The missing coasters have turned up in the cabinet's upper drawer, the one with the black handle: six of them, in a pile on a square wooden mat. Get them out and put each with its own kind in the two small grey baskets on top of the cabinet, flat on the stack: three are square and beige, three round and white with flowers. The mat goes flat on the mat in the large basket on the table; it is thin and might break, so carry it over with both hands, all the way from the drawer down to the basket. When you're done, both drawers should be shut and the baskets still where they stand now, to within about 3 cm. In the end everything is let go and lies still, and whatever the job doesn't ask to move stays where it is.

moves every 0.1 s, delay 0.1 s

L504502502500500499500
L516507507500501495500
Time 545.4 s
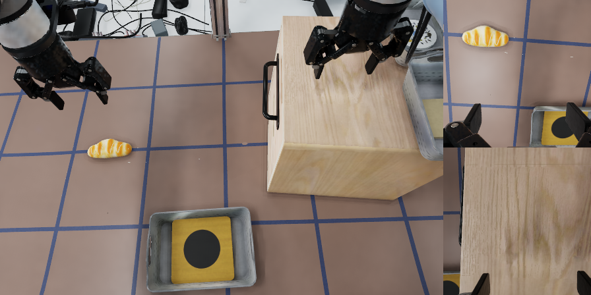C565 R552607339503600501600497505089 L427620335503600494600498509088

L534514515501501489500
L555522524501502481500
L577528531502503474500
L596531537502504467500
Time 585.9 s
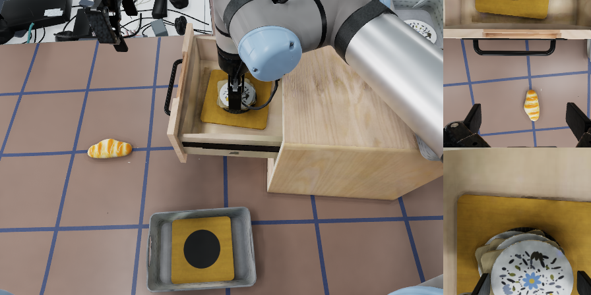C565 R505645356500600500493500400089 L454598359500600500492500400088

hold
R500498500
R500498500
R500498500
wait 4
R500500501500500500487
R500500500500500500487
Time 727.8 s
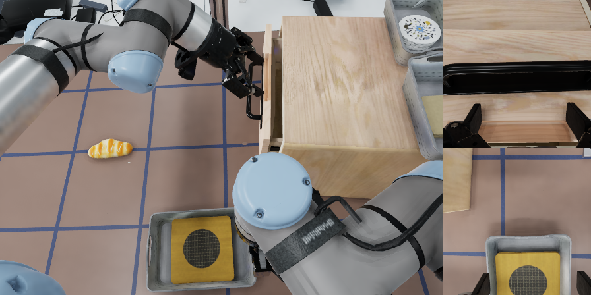C565 R512647274500600499506499400088 L521631357571570495507500600088

L508500500
L507500500
L507500500
L506500500
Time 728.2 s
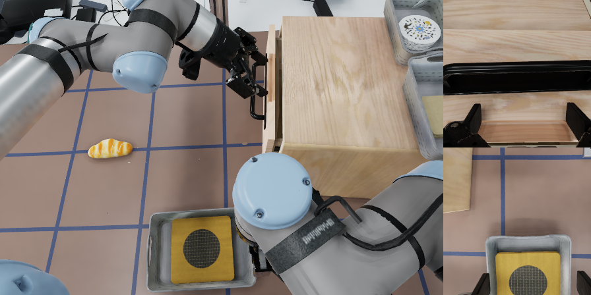C565 R512647274500600499506499400088 L523631357571570495507500600088

L506500500
L505500500
L505500500
L504500500
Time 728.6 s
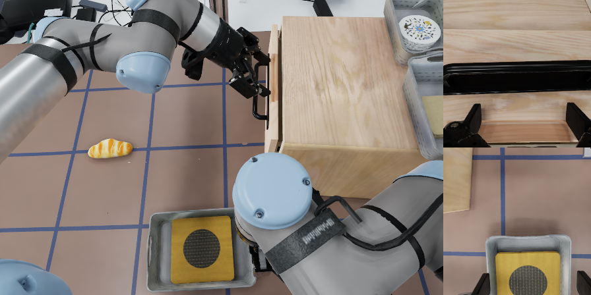C565 R512647274500600499506499400088 L524631357571570495507500600088

L504500500
L504500500
L504500500
L504500500
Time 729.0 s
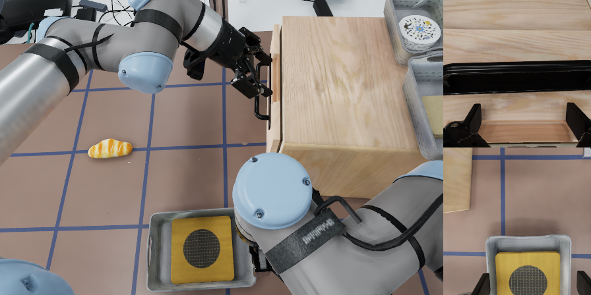C565 R512647274500600499506499400088 L525631357571570495507500600088

L504500500
L504500500
L504501500
L503501500
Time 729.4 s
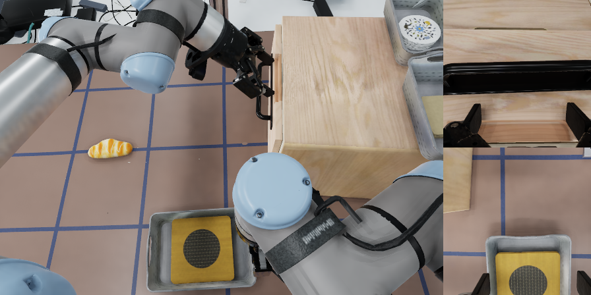C565 R512647274500600499506499400088 L526631357571570495507500600088

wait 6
L500500500
L501499500
hold
L502499500
L502500499
L502500499
L502500499
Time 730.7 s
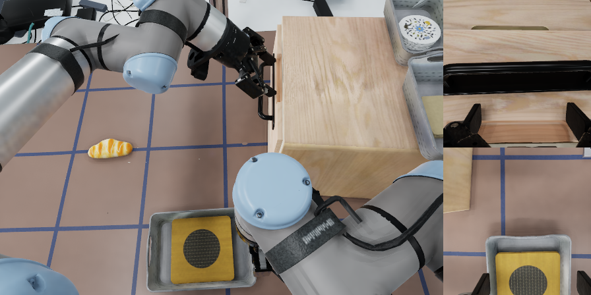C565 R512647274500600499506499400088 L527631357571571495507500600088

L502500500
L502500500
L502500500
L502500500
L502500500
L502500500
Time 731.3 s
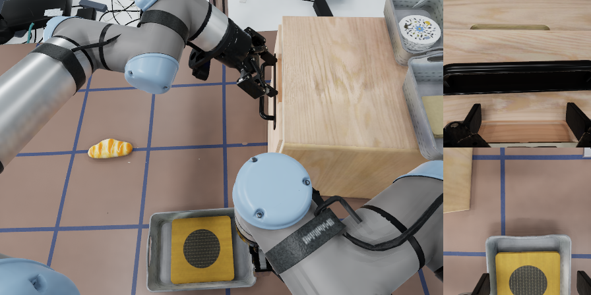C565 R512647274500600499506499400088 L528631357571571495507500600088

L502500500
L502500500
L502500500
L502500500
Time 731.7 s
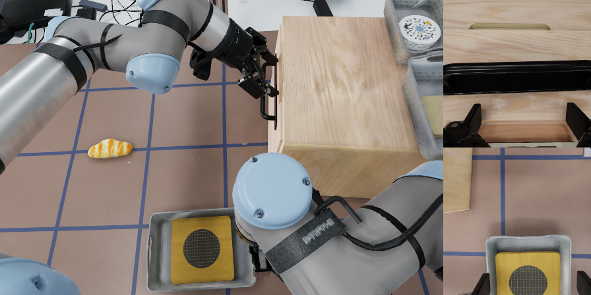C565 R512647274500600499506499400088 L528631357571570495507500600088

L502500499
L502500499
hold
L502500500
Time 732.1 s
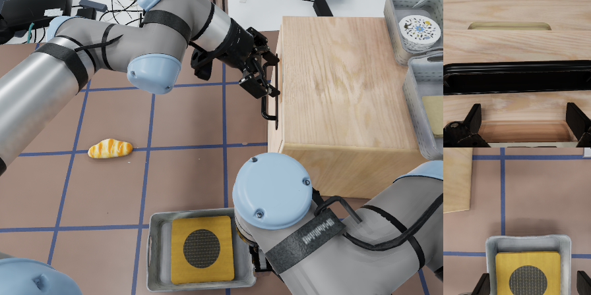C565 R512647274500600499506499400088 L529631357571570495507500600088

hold
L502500500
hold
L502500500
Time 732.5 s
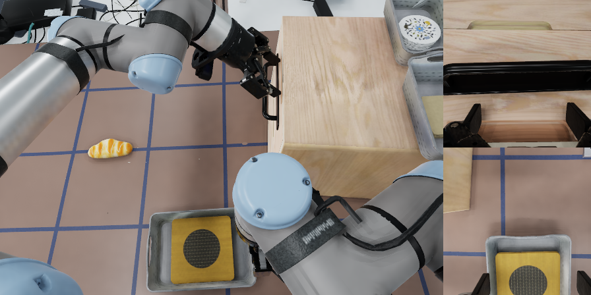C565 R512647274500600499506499400088 L529631357571571495507500600088

hold
L502500500
L500500500
hold
L499500500
L498500499
L497500499
L496499499
L496500499
L489492500
L483485501
L471472501
L461461502
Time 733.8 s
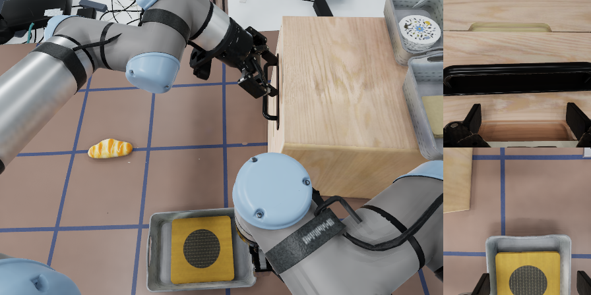C565 R512647274500600499506499400088 L528630357571571494507500600088

L451449504
L444443504
L445443504
L448446503
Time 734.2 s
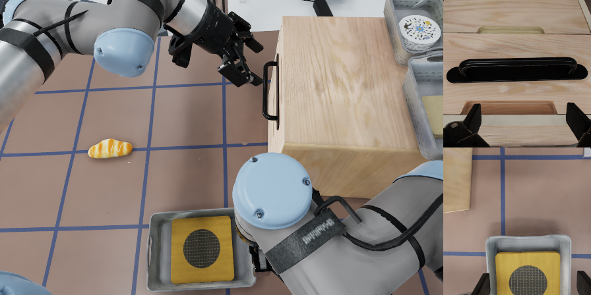C565 R512647274500600499506499400088 L516618358571571494507500600088

L457456502
L466465501
L477476501
L486485500
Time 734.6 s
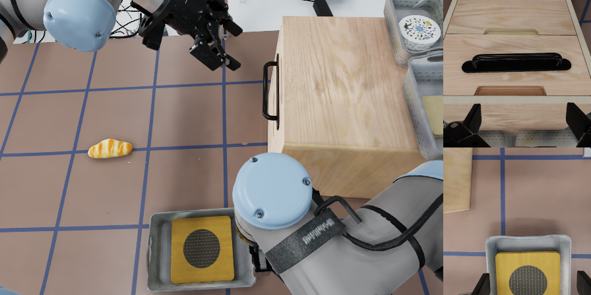C565 R512647274500600499506499400088 L507609358571571494507500600088

L492491500
L495494500
L497496500
L498497500
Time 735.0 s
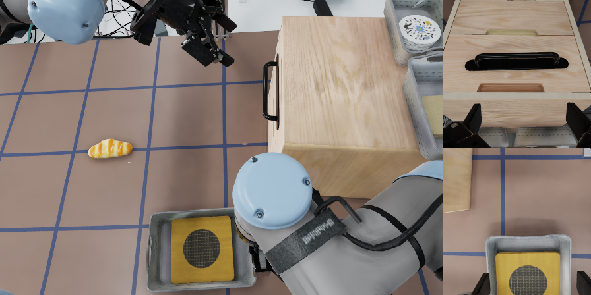C565 R512647274500600499506499400088 L504607359571571494507500600088

L499497500
hold
hold
hold
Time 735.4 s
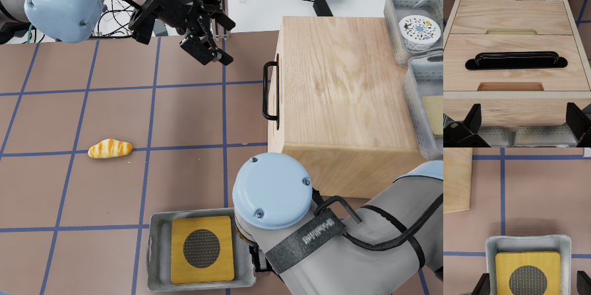C565 R512647274500600499506499400088 L504606359571570495507500600088

hold
hold
hold
hold
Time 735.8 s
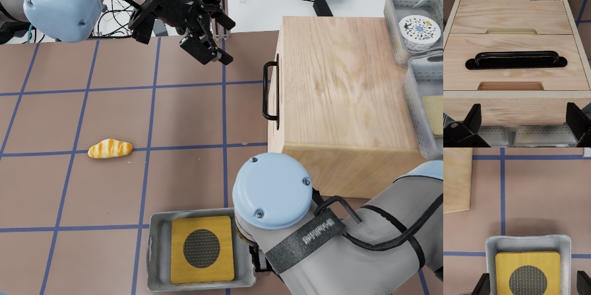C565 R512647274500600499506499400088 L504606359571570495507500600088

hold
hold
hold
hold
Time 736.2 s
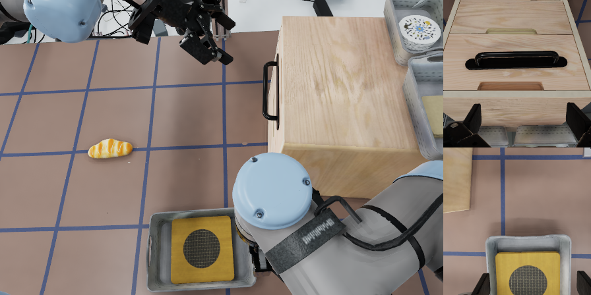C565 R512647274500600499506499400088 L504606359571570495507500600088

hold
hold
hold
hold
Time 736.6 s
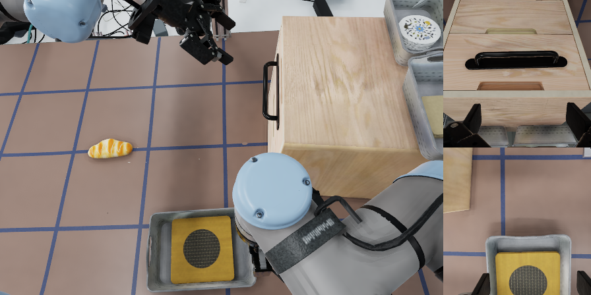C565 R512647274500600499506499400088 L504606359571570495507500600088

done
